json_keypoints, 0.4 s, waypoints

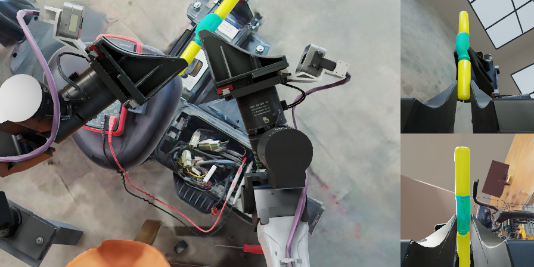R 394 22 449, 65 70 30, 31 12 -94, 16. L 344 51 439, 88 -43 18, -37 -40 84, 15. Camera 131 -101 993, 24 13 -96, 46 -89 0
{"right": {"points": [316.1, -61.8, 412.3, 388.8, 19.5, 465.6, 399.9, 23.8, 431.8]}, "left": {"points": [238.5, 103.0, 416.7, 337.7, 43.8, 453.5, 350.8, 58.0, 423.8]}}

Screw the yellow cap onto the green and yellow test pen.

{"right": {"points": [307.1, -58.8, 437.3, 383.4, 28.5, 469.8, 390.3, 27.1, 451.1]}, "left": {"points": [228.5, 96.4, 433.2, 334.0, 44.3, 460.7, 344.5, 64.5, 443.8]}}
